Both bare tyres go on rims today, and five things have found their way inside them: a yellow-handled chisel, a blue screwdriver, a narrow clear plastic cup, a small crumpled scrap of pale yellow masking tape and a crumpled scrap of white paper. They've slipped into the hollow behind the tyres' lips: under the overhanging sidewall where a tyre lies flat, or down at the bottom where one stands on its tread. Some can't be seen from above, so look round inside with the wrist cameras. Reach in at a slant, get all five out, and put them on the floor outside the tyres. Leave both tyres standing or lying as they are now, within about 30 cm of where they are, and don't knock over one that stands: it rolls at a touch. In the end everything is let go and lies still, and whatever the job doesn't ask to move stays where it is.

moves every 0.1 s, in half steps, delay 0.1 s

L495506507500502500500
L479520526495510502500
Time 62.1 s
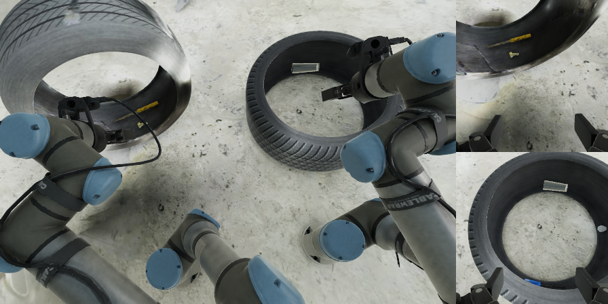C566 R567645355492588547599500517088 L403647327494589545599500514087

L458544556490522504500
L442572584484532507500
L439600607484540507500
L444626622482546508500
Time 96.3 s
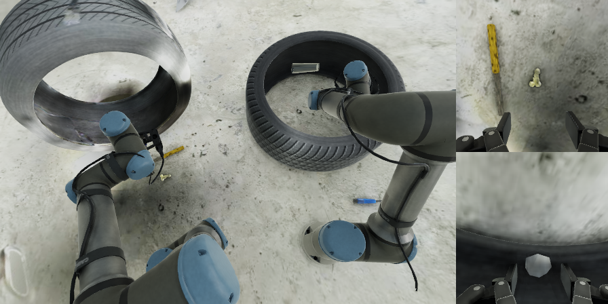C566 R644741417552584517471498596042 L402709327493600497541500409070

R501502498500500500460
R500502500500500500466
R501500498500500500478
R501500498500500500478
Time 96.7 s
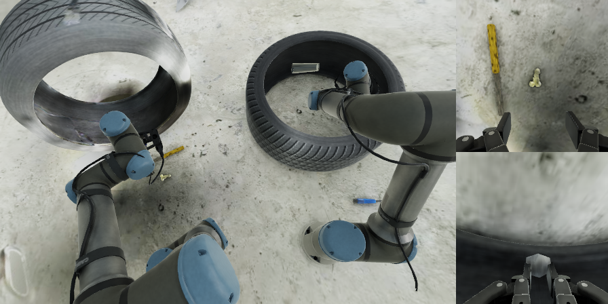C566 R644741417552584517471498596023 L402709327493600497541500409070

R483478493502498501478
R467454486504494500490
R444424477506490500490
R438408473509486499490
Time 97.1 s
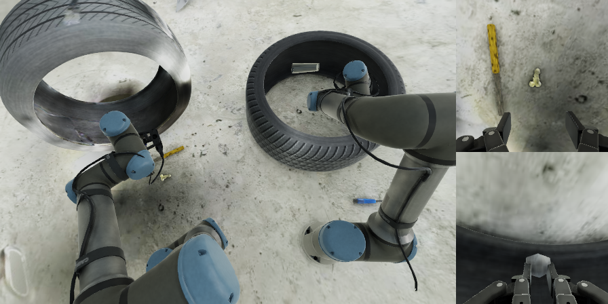C566 R639735414551583520469497595023 L402709327493600497541500409070

R436396466510486502490
R440396463512484503490
R445394460514484503490
R448394457514484502490
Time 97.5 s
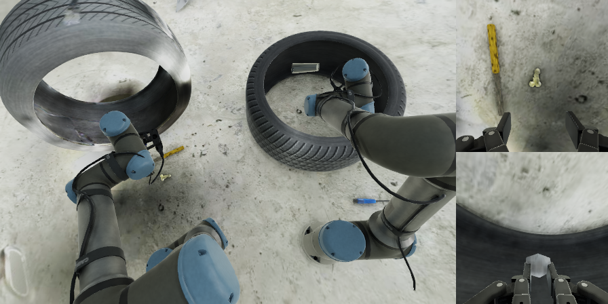C566 R628717407548582530460490591023 L402709327493600497541500409070

R458390450516484502490
R464390444516482504490
R480392438516482504490
R488394433516482504490
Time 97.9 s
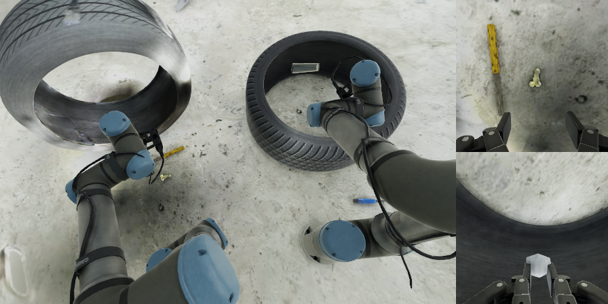C566 R622698397542580543450481585023 L402709327493600497541500409070

R509404424516484502490
R520410418516484502490
R540418417516486502490
R546420417515486500490
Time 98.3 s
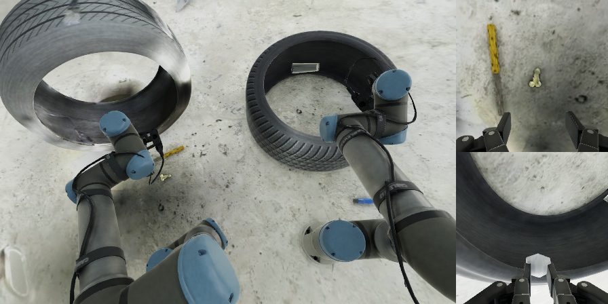C566 R625681383536576554443472577023 L402709327493600497541500409070

R556424419516488498490
R556426421516488498490
R553434429516490498490
R547440437514490497490
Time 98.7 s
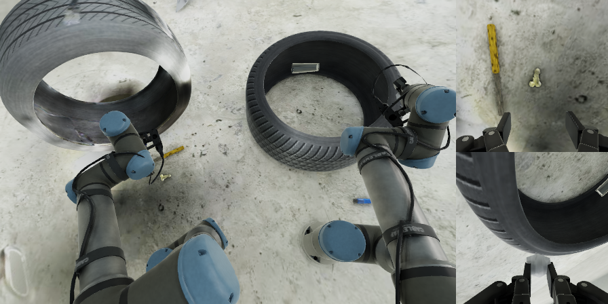C566 R635668369532570564437466569022 L402709327493600497541500409070

R528464464510494497490
R513482484
hold
hold
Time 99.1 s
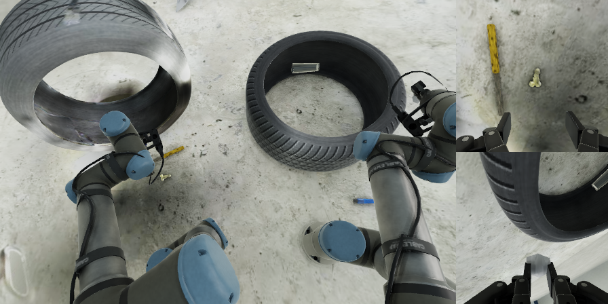C566 R639664364531567567435464566022 L402709327493600497541500409070

hold
R506510500498500499490
R529540499495500496490
R561586494488500493490
R592630481481500488490
R613666460475498488490
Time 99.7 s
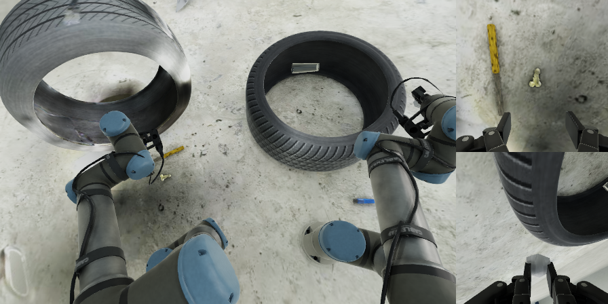C566 R650680362535570562433473569022 L402709327493600497541500409070

R623690431473496487490
R622704401472496489490
R607704375474496489490
R586692358475496492490
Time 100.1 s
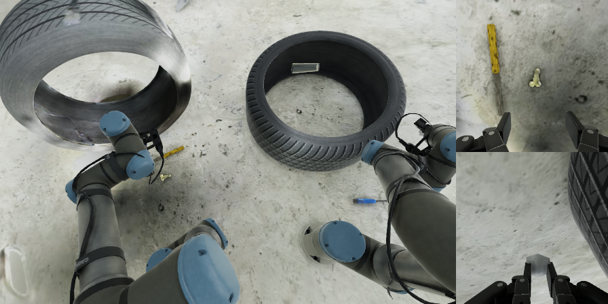C566 R670712347539577552430488570022 L402709327493600497541500409070

R561670354476494495490
R539642367480496496490
R522606392486496498490
R508564432492498499484
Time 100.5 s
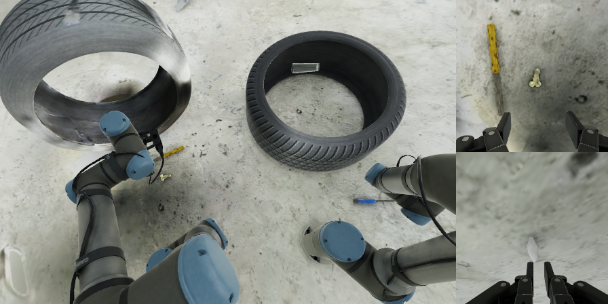C566 R678741321539582542428499569004 L402709327493600497541500409070

R504528469496498498492
R500506494
hold
hold
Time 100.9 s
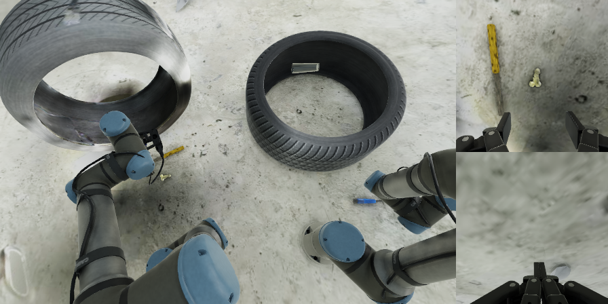C566 R679743319540582542427500569000 L402709327493600497541500409070

hold
R499492502493500508540
R500486506485500516540
R500476517478500523540
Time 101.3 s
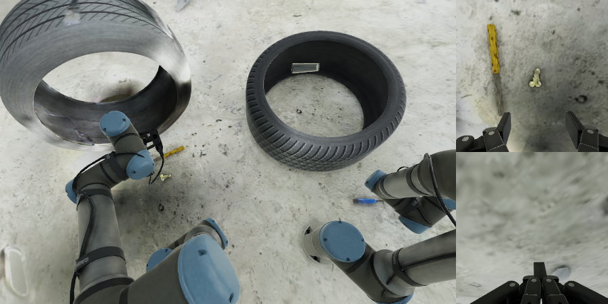C566 R678742319536585538427500569014 L402709327493600497541500409070

R499476523472500525540
R500480526475500524540
R502486522479500520534
R501492520484502517521
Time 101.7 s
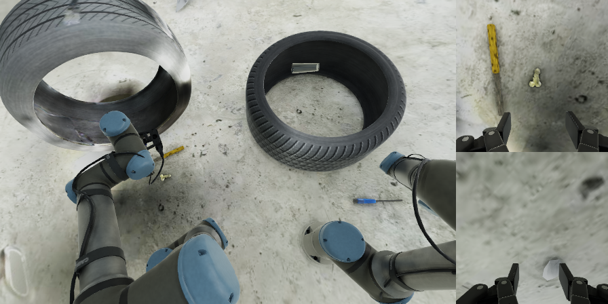C566 R678739322522595524427500569066 L402709327493600497541500409070

R500492517486500514508
R500494515487500512500
R500496515490500509500
R500498515490500509500
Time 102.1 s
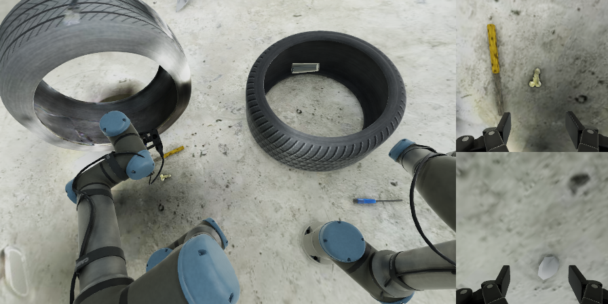C566 R678738325514598515427500569074 L402709327493600497541500409070

R499500513492500510500
R500498511490500509500
R500498511493500508500
R500500511493500506500
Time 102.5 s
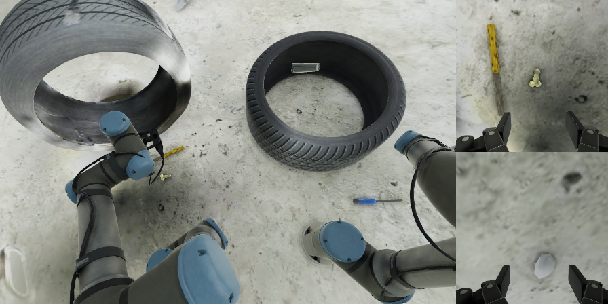C566 R678737327508599509427500569074 L402709327493600497541500409070

R499500508496500505500
R499500508496500505500
R500500506
R501502509496500505500
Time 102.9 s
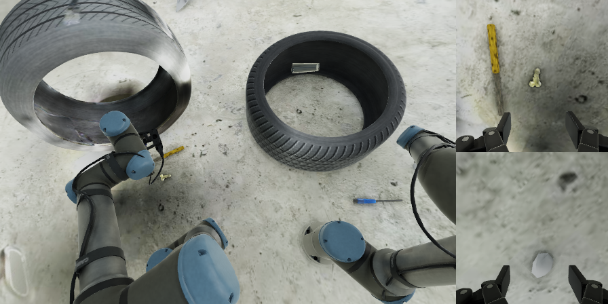C566 R678737328506600507427500569074 L402709327493600497541500409070

R500502506
R499500508494500504500
R500500506
R501500509496500505500
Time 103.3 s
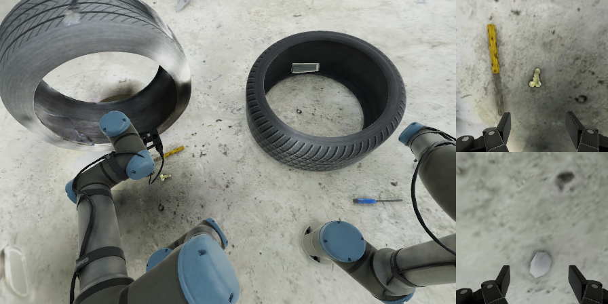C566 R678737329504600504427500569074 L402709327493600497541500409069

R500502506496502505500
R500500506496500505500
R500500506497500503500
R501500507497500503500
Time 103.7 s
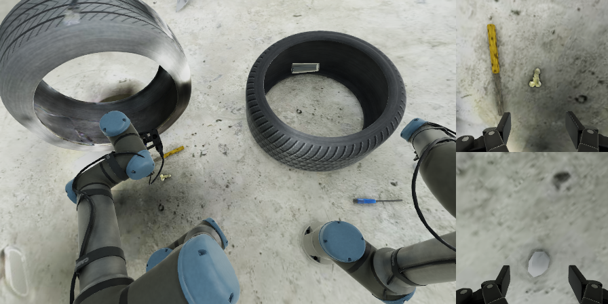C566 R678737330502600502427500569074 L402709327493600497541500409069

R500502506496500505500
R500502504
hold
hold
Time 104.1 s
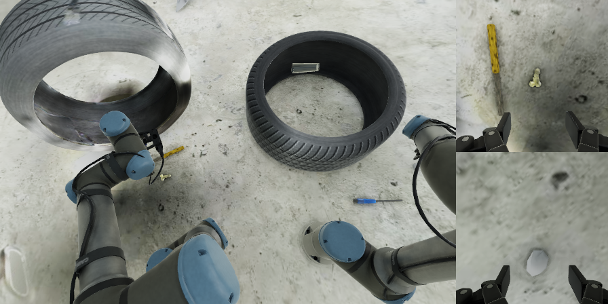C566 R678737331499600500427500569074 L402709327493600497541500409069

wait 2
R501506503500512500500
R503512503500524500500
R503516503500532500500
R503516503501530498500
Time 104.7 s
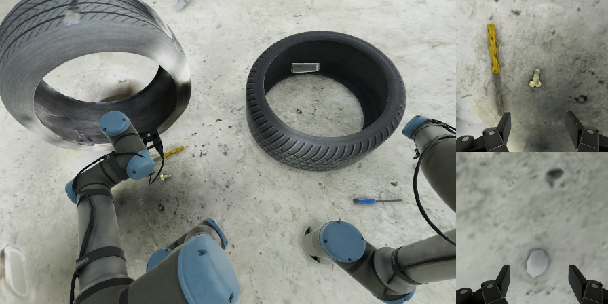C566 R678739331499600500436499577074 L402709327493600497541500409069

R505516504501530498500
R503518503498530499500
R503518503498532499500
R502516505500530500500
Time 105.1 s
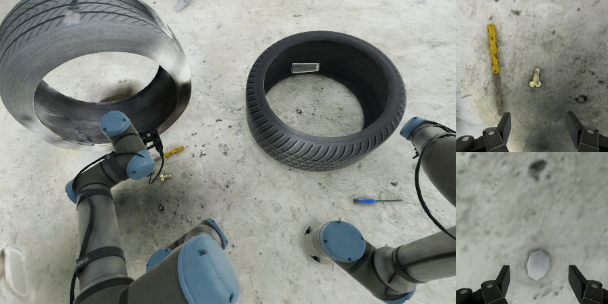C566 R679742332500600500452500588074 L402709327493600497541500409069

R505516504500530500500
R503518503500530500500
R504514502500520500500
R502512501500510500500
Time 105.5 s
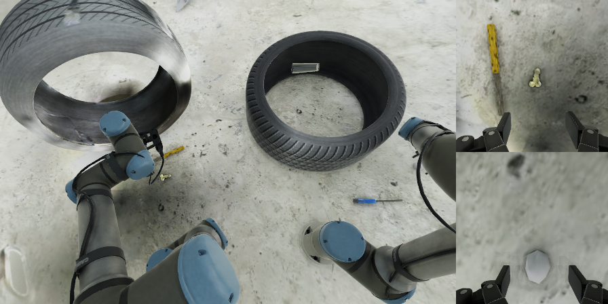C566 R680745333500600500468500595074 L402709327493600497541500409069

R498512499
R500512500
R500510500
R498510499
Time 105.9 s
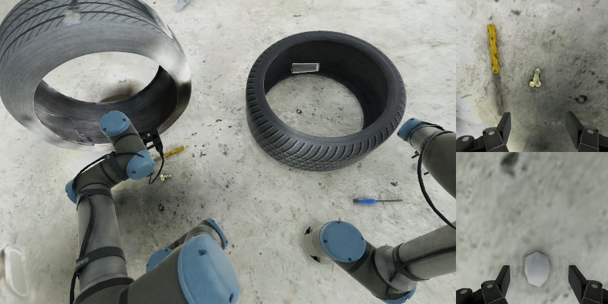C566 R680747333500600500469500595074 L402709327493600497541500409069

R498508499500500500460
R500506500500500500460
R500504500500500500460
R500504500500500500460
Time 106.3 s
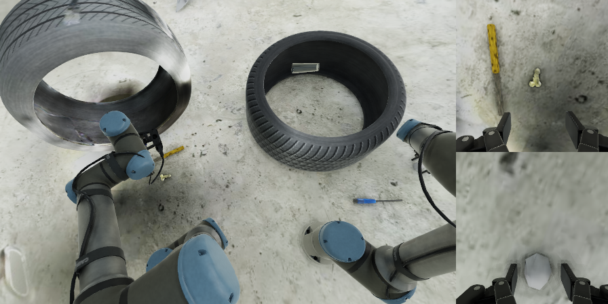C566 R680748333500600500469500595041 L402709327493600497541500409069

R500502500500500500460
R498500499500500500466
R497500497498500499474
R499498497500500500474
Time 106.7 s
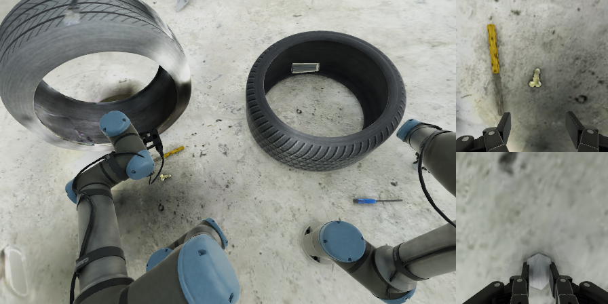C566 R679748333500600500469500595027 L402709327493600497541500409069

R507476503501500498474
R516456509
R534444522
R548450530
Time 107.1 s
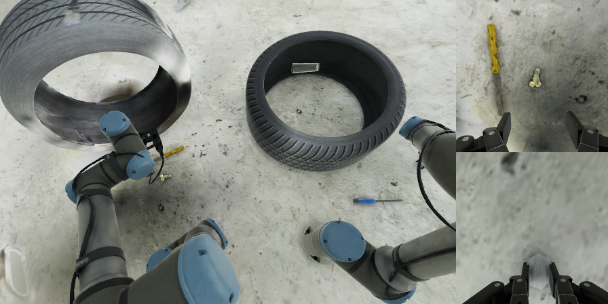C566 R682742334500600500469500595027 L402709327493600497541500409069

R536470523
R515490510
hold
hold
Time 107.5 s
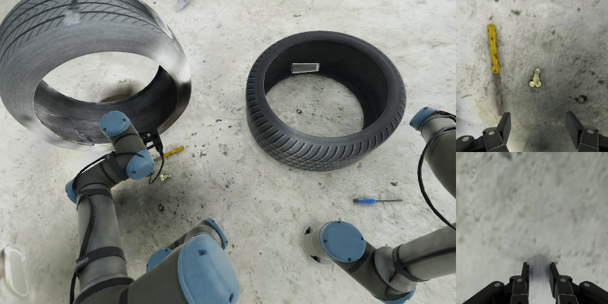C566 R686738337500600500469500595027 L402709327493600497541500409069

hold
R512516507
R534546522
R545558527
R529538518
R509512504
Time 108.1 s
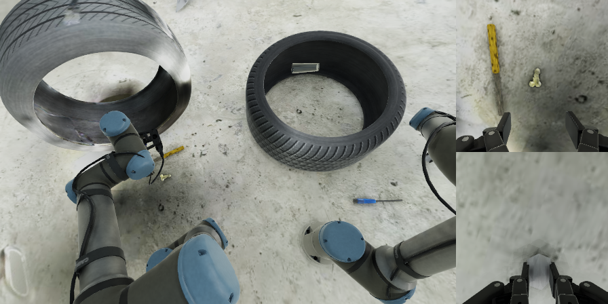C566 R692746341500600500469500595027 L402709327493600497541500409069

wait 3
R500502500499498502490
R500504500
R500506500
R500506500
